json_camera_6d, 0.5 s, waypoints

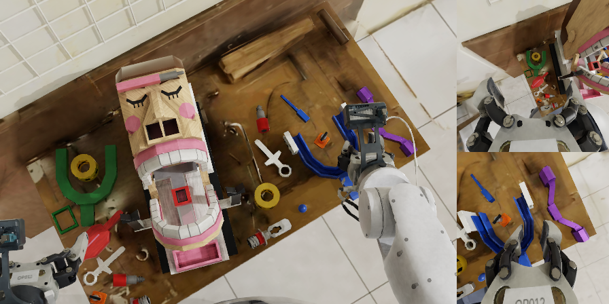R 241 -11 1133, -4 -43 90, 100 -7 2, 34. L -271 123 879, -7 -62 78, 99 -11 0, 126. Camera 1114, 0 -26 -97
{"right": {"position": [0.241, -0.011, 1.133], "rotation": [-0.052, -0.903, -0.427, 0.998, -0.065, 0.017], "gripper": 0.034}, "left": {"position": [-0.271, 0.123, 0.879], "rotation": [-0.088, -0.780, -0.620, 0.994, -0.112, 0.000], "gripper": 0.126}}

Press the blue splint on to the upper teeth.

{"right": {"position": [0.237, -0.013, 1.136], "rotation": [-0.063, -0.897, -0.438, 0.996, -0.084, 0.029], "gripper": 0.033}, "left": {"position": [-0.271, 0.123, 0.879], "rotation": [-0.088, -0.780, -0.620, 0.994, -0.112, 0.000], "gripper": 0.126}}
